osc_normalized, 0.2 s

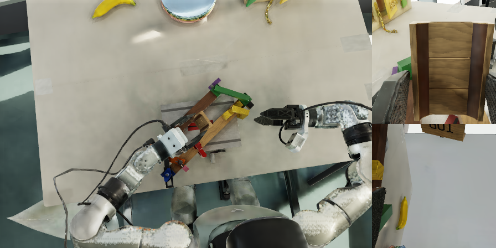R 278 -107 189, 12 99 -7, 1 7 100, 74. L 272 59 187, 50 -85 -15, -86 -50 -7, 46. Camera 176 101 833, 16 -2 -99, -10 -99 0

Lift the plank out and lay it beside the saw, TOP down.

[0.057, -0.135, -0.020, -0.088, 0.037, -0.176, -0.84, 0.086, 0.129, -0.018, 0.160, 0.111, 0.011, 0.98]
